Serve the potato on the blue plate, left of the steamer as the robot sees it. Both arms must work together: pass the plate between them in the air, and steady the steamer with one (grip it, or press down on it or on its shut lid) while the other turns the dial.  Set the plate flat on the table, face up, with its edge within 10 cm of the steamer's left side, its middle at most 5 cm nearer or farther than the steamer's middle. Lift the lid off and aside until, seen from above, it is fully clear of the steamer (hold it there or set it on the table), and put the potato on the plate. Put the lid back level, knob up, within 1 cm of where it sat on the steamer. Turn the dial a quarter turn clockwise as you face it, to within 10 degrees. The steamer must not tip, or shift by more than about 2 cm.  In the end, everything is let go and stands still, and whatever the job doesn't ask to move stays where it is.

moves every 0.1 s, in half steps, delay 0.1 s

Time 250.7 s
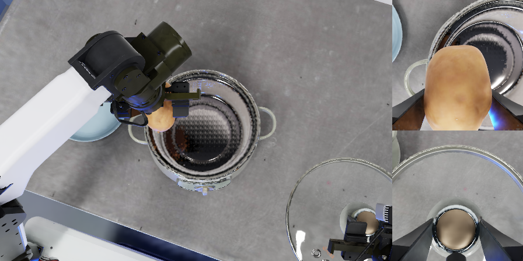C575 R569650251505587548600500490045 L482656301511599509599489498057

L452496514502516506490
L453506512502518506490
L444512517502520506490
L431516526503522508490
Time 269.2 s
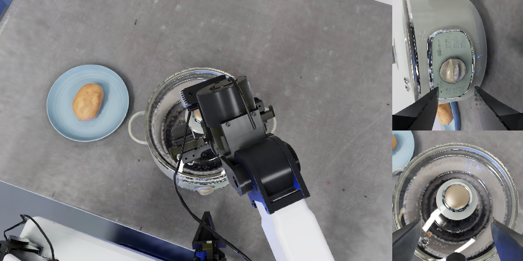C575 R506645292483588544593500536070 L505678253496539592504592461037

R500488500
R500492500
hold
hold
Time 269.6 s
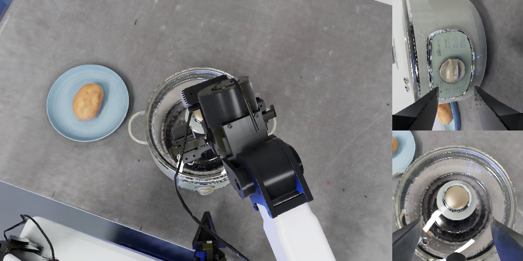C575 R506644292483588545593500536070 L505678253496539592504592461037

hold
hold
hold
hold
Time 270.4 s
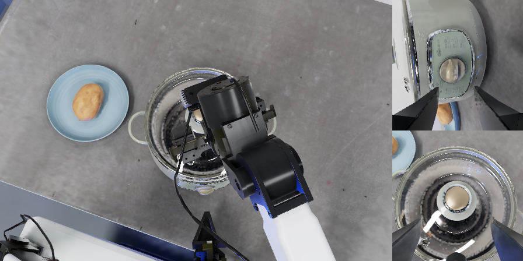C575 R506644292483588545593500536070 L505678253496539592504592461037

hold
hold
hold
hold
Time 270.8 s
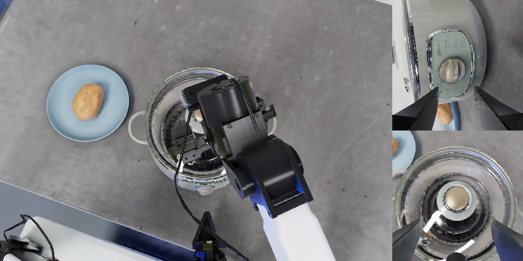C575 R506644292483588545593500536070 L505678253496539592504592461037

done
